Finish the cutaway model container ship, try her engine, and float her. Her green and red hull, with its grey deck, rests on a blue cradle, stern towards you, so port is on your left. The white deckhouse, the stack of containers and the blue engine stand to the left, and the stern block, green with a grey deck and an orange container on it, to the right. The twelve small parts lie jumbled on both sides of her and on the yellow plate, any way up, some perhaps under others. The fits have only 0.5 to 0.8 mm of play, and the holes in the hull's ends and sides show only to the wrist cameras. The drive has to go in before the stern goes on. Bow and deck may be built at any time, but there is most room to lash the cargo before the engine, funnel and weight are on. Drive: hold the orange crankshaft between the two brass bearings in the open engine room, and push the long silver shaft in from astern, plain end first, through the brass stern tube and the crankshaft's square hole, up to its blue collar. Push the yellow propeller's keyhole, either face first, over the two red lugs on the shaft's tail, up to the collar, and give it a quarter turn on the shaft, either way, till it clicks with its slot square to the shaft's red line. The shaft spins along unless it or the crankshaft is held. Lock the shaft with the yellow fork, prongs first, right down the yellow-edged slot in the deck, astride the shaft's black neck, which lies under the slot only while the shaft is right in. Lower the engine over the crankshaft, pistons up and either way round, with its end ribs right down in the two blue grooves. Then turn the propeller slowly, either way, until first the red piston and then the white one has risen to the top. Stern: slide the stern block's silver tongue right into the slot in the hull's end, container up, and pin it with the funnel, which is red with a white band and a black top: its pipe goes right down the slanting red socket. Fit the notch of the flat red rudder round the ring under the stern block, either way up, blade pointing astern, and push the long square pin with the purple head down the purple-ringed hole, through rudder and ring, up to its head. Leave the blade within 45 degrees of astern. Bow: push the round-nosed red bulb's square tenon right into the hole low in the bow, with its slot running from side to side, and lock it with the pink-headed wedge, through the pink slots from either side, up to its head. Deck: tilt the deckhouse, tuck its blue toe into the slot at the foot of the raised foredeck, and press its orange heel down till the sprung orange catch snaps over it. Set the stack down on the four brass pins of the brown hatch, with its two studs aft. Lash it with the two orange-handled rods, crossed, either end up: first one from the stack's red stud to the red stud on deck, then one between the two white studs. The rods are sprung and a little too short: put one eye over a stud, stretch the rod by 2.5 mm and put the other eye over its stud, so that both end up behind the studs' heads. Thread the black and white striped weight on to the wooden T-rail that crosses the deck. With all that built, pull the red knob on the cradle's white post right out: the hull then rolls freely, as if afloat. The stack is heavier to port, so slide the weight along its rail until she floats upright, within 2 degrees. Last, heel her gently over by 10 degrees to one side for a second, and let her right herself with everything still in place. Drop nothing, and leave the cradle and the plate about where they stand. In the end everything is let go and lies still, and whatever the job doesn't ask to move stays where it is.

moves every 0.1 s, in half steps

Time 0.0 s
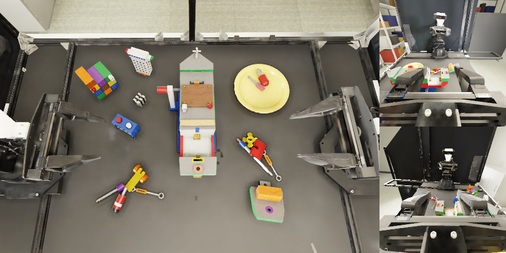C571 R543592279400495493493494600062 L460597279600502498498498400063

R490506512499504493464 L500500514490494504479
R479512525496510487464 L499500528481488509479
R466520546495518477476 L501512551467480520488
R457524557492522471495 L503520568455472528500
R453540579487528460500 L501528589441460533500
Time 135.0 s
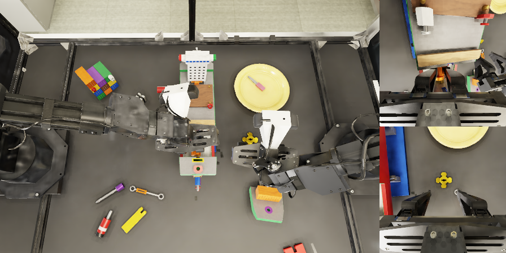C571 R544658289502587549600500495062 L505651288533594505594467502013

hold
hold
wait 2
R502512514
R501522527500502503500
R503536535
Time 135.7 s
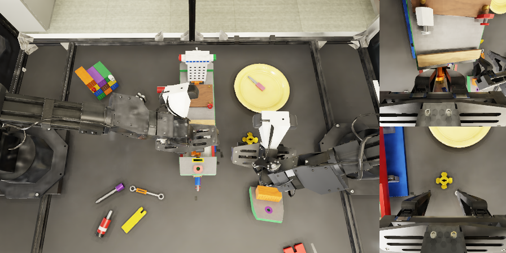C571 R544660290501587549600501495062 L505651288533594505594467502013

R504544543
R503538533
R503530524
R502518517
R502512514
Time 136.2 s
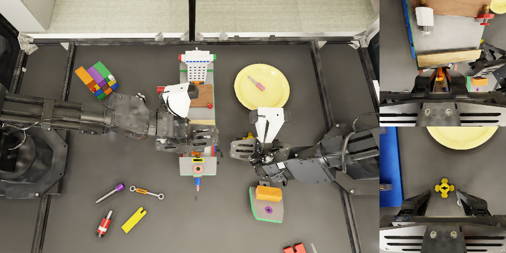C571 R544667295501587549600502495062 L505651288533594505594467502013

R505510514
R502508511500500500500
R504506510
R504502510
R504502510
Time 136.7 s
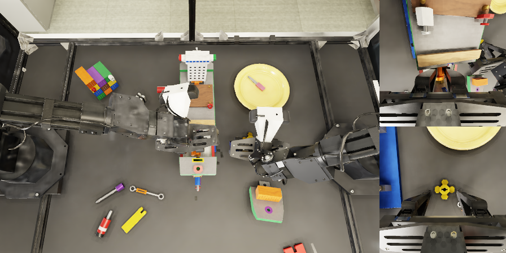C571 R544668295500587549600502496062 L505651288533594505594467502013

R503500509
R504502507
R503502506
hold
hold
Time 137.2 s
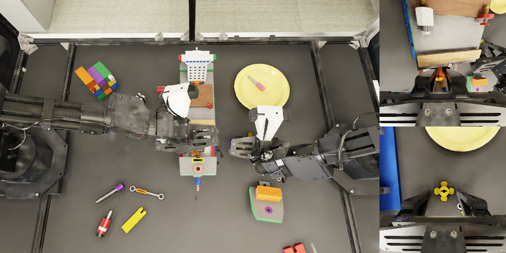C571 R544668296501587549600501495062 L505651288533594505594467502013

hold
hold
R500498500500500500460
R500500500500500500460
R500498500500500500460
R500500500500500500460
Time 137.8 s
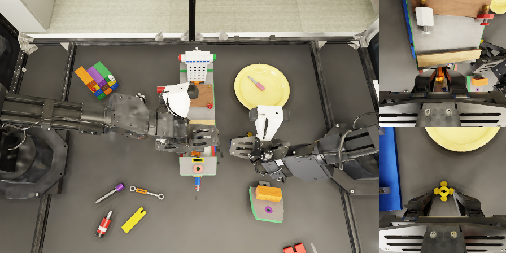C571 R544668296501587549600501495045 L505651288533594505594467502013

R500498500500500500460
R500500500500500500460
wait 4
R493476496500498503490
R483452494500498506490
R478426477500488500490
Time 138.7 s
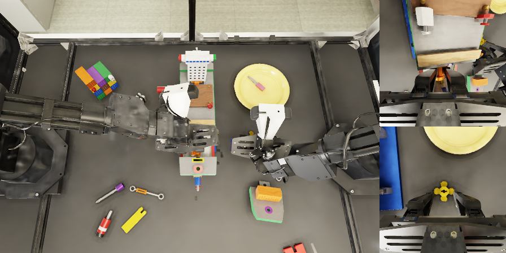C571 R544665296502587550600500496045 L505651288533594505594467502013

R476410462502476493490
R468400431505450473490
R462394407510432458490
R454394392512418445490
R450396388513412438490
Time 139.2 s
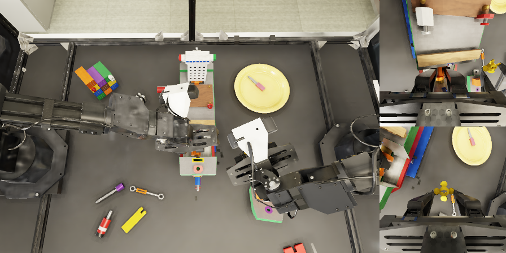C571 R539644282504582557586468540045 L505651288533594505594467502013

R448412395514410433490
R448426403515412431490
R448442415512416428490
R446452422512418425490
R444462429511422424490
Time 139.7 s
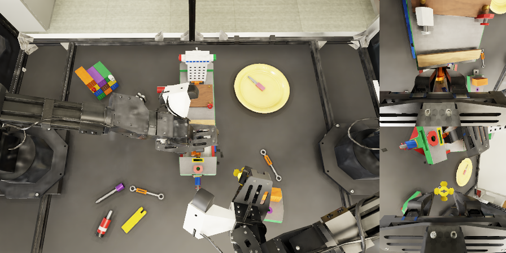C571 R529631265508572569509431571045 L505651288533594505594467502013

R446470430510422422490
R446478433508426421490
R447484437508428418490
R445496444506432415490
R446506452504436414490
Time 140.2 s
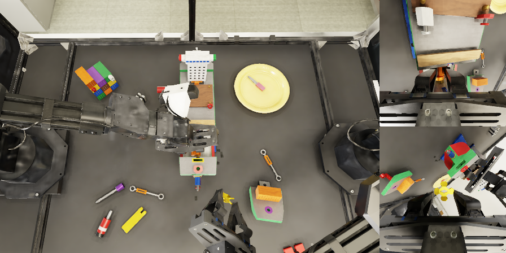C571 R517630254512560579426452547045 L505651288533594505594467502013

R447524467503442412490
R445538480500444412490
R449548493498452419490
R455554498497460426490
R461550511496470443490
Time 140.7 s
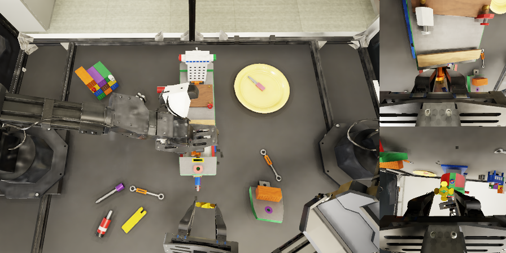C571 R507642251516549586402516509045 L505651288533594505594467502013

R467542520494476456490
R477526525497486473490
R486514524498492486490
R491500514
R496494504
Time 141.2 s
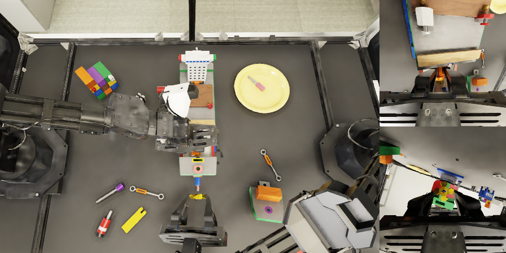C571 R504649256517546587406534501045 L505651288533594505594467502013

R496488498
R497488497
R497488500
R497488500
R497488500
R497486497
R497488497
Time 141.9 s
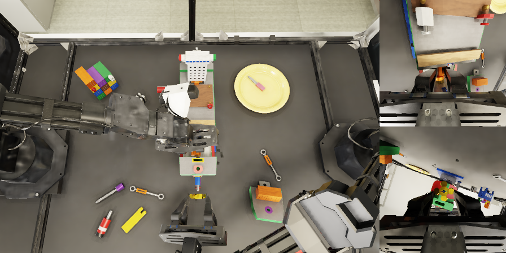C571 R504650256517546587406535500045 L505651288533594505594467502013

R497488497
R499490499
R500492497
R500496497
hold
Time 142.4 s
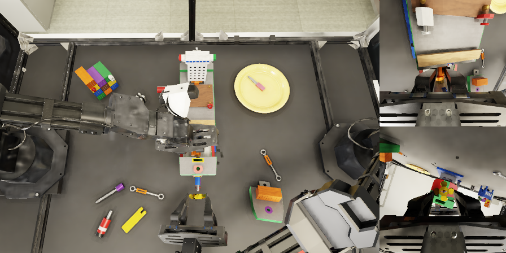C571 R503648256517547587406534500045 L505651288533594505594467502013

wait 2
R500500503
R500502506503500500490
R500502506
R503502509
R504502507
R501502507
R498502507
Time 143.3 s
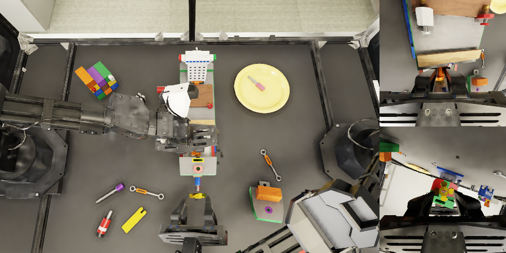C571 R503648256516546587406534500045 L505651288533594505594467502013

R500502506
R501502507
R501502507
R501502507
R500502506
R500502506
hold
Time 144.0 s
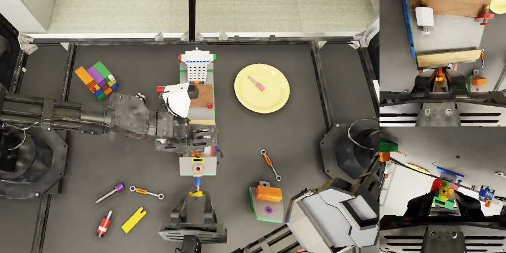C571 R503648257517546587406534500045 L505651288533594505594467502013

R500500503
R498498507
R498498507
R500500508
R500500506
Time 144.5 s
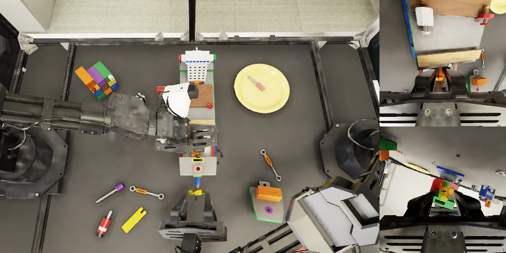C571 R503648258517546587406534500045 L505651288533594505594467502013

R498500504
hold
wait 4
R500500506
R500502508
R500500508
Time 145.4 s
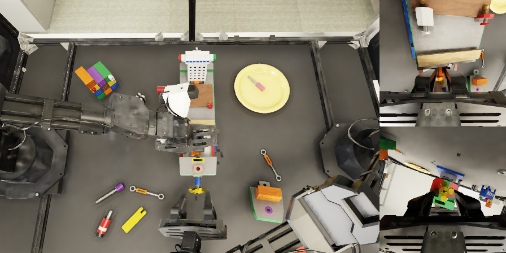C571 R503648260517546587406534500045 L505651288533594505594467502013

R500500508
R501500507
R501500507
R500500506
R500502506
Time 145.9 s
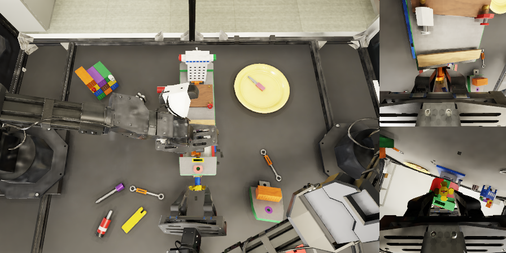C571 R503648261517546587406534500045 L505651288533594505594467502013

R500500506
R501500504
R500500506
R500500506
R501500504
R501500504
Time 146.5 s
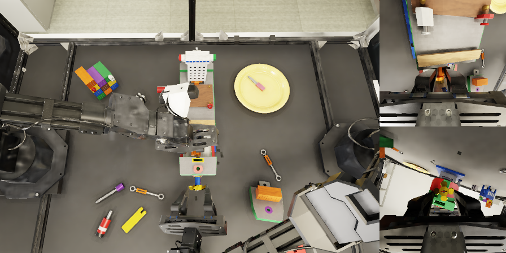C571 R503648261516546587406534499045 L505651288533594505594467502013

R500502506
R500502506
R500500506
R501502504
R500502503500502514490
R500500503500500530490
R500500503499500537490
R500500503500498538490
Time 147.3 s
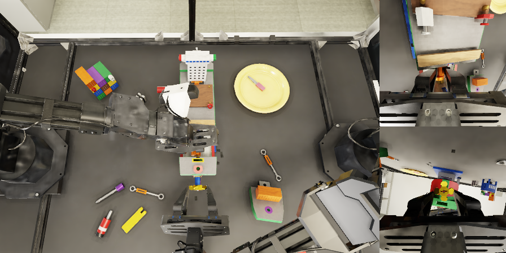C571 R504648261508549587401516500045 L505651288533594505594467502013

R499500501500498538490
R500502500500498538490
R500502500500498538490
R500500500500498538490
R500500500500498538490
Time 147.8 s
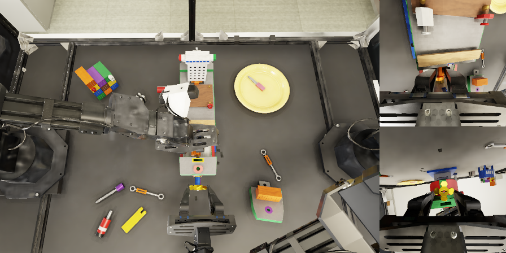C571 R504648261493549587401485501045 L505651288533594505594467502013

R500502500500498538490
R500500500501498540490
R500500500501498540490
R500502500501498540490
R500500500501498540490
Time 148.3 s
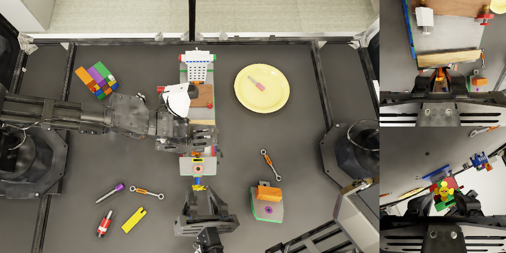C571 R504648261478545587411454501045 L505651288533594505594467502013

R500500500501498540490
R499500501501498540490
R500500500501498540490
R500500500501498540490
R499500499501498540490
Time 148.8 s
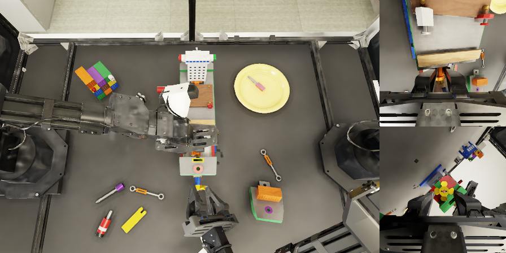C571 R504648261465536587430429501045 L505651288533594505594467502013

R499502501501498540490
R499502499501498540490
R500500500501498540490
R499502499501498540490
R499502499504498540490
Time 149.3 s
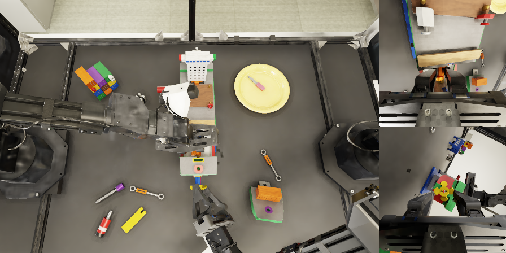C571 R505648261456526586455411504045 L505651288534594505594466502013

R497502500506498541490
R497502500506498541490
R497502500508498526490
R497500500508498512490
R497502500507498504490
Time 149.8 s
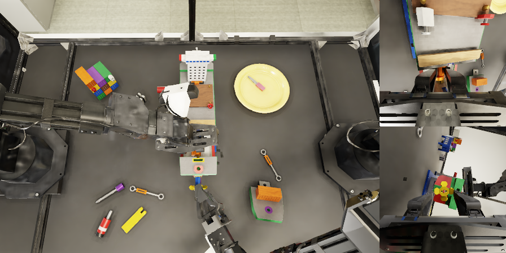C571 R505649261452516586473404503045 L505651288534594505594466502013

R499502499504498504490
R499502499504498504490
hold
hold
hold
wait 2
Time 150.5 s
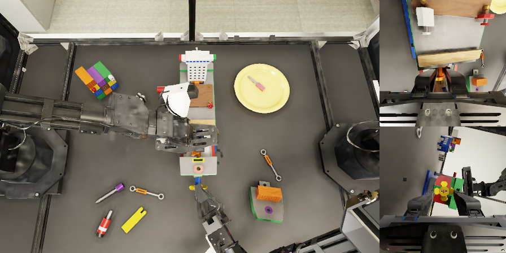C571 R505649261452515586474403502045 L505651288534594505594466502013

R500504494503500500519 L499498501501500501522
R505508490500500500519 L498498504500500503522
R503506489500500500517 L498498504500500503517
R503510486 L500496503
R499508476 L496484501
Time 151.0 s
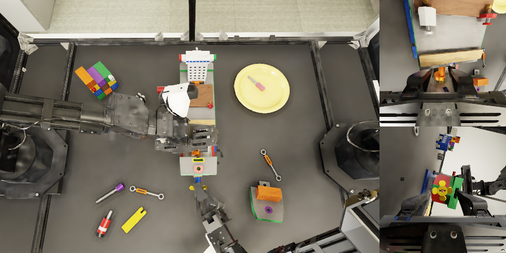C571 R505648262452514587475403501062 L504651288532595505595468502034

R496506463496498498500 L493470501500500497500
R503506448 L492452500
R513510438 L486442497
R543490446490504501500 L467436500501504501500
R568468458481512504500 L456430506503508503500
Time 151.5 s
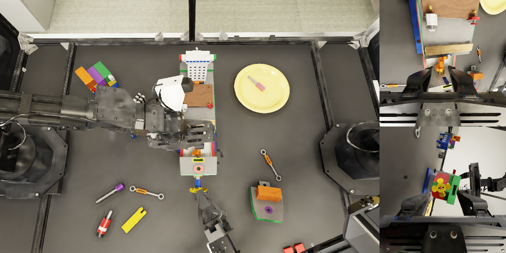C571 R508646257456517588475403506063 L501641288533594504594467501034

R592436493466532507463 L416446516504534510509
R604418523454546510463 L382468526504556516509
R612420538443558512477 L360484541505570520505
R616428548437566512495 L354492549506578524500
R612452549432572512500 L355496553508586526500
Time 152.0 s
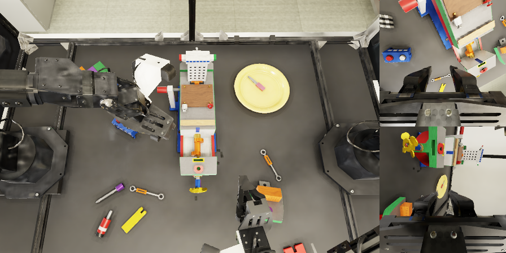C571 R530628265490548587496412548027 L475635295520598495584480450042

R602470544430572513500 L358500559508590529500
R592492540430572513500 L362500566509596530500
R582506535429572515500 L363500570509600533500
R573524531427572513500 L370498575509600533500
R566534529427572513500 L374498579510600534500
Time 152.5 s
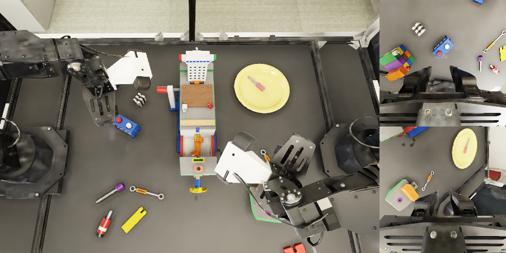C571 R549625277523586546543449575027 L446634310494600497522498402042

R551554526427572513500 L387498584509598533500
R539570524429570515500 L397498586510598531500
R521594519433566513500 L414498586510592531500
R509610513437562512500 L429498583510584529500
R498608504450548508500 L448506573506570524500
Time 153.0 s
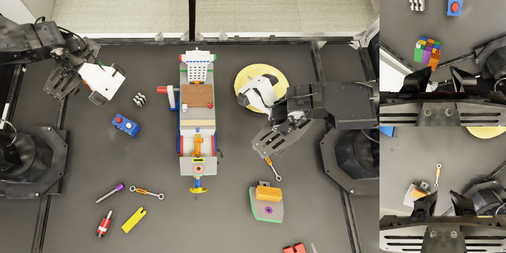C571 R556641286521597487583490555027 L428632328477596516448502415042

R493600498459538506500 L460512565505558523500
R493582484472524502500 L476518550504540516500
R495566477483514499500 L487524536502526511500
R498544477490504498500 L492520518500512506500
R498528480493498498500 L493516507498504504500
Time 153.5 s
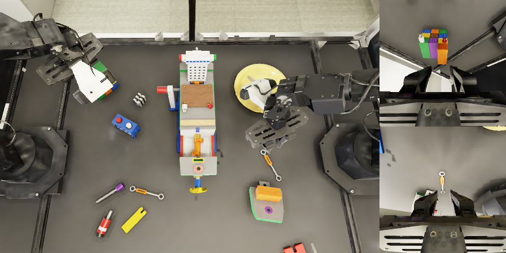C571 R555653287514595471591499542027 L424634337476594526427501432042

R498518483494498497500 L493512501
R496516484 L494510500
R498514486 L493510498
R498514486 L493510498
R496510487 L494506500
